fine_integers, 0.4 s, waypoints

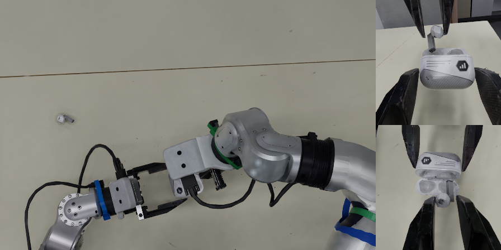R 241 -10 141, -9 33 -94, 95 31 1, 18. L 223 32 103, 23 -97 -8, -97 -22 -13, 54. Camera 81 17 940, 28 -1 -96, -4 -100 0
24097,-988,14058,-16767,-23028,-3105,1813,22309,3160,10329,13911,-12539,14252,5362

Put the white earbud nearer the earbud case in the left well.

24114,-764,13792,-16636,-22970,-2966,1138,22367,3113,10464,13853,-12516,14276,1236
